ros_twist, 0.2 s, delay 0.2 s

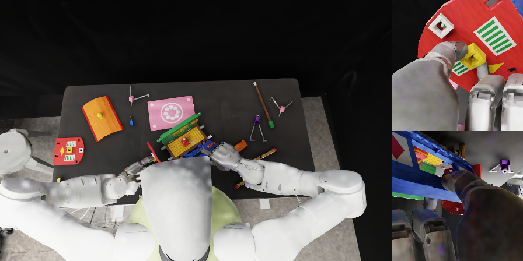R 333 -81 124, 34 55 -76, -67 -42 -61, 16, tips -39 -81 196, -36 -103 195, -20 -74 103, 1 -77 96, 20 -84 87. L 327 139 102, 47 -88 6, 3 -5 -100, 22, tips -44 77 198, -42 109 198, -20 74 102, 0 76 96, 18 82 86. Camera 58 -20 1217, 33 -2 -94, -3 -100 1

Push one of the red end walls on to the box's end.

right_twist: {linear: {x: 0.000, y: 0.000, z: 0.000}, angular: {x: 0.00, y: 0.00, z: 0.00}}
right_gripper: {position: 0.000}
right_thumb: {thumb_x: 0.000, thumb_y: 0.000, thumb_z: 0.000}
right_index: {index_x: 0.000, index_y: 0.000, index_z: 0.000}
right_middle: {middle_x: 0.000, middle_y: 0.000, middle_z: 0.000}
right_ring: {ring_x: 0.000, ring_y: 0.000, ring_z: 0.000}
right_little: {little_x: 0.000, little_y: 0.000, little_z: 0.000}
left_twist: {linear: {x: 0.000, y: -0.014, z: -0.003}, angular: {x: 0.03, y: 0.01, z: 0.07}}
left_gripper: {position: 0.000}
left_thumb: {thumb_x: 0.000, thumb_y: 0.000, thumb_z: 0.000}
left_index: {index_x: 0.000, index_y: 0.000, index_z: 0.000}
left_middle: {middle_x: 0.000, middle_y: 0.000, middle_z: 0.000}
left_ring: {ring_x: 0.000, ring_y: 0.000, ring_z: 0.000}
left_little: {little_x: 0.000, little_y: 0.000, little_z: 0.000}
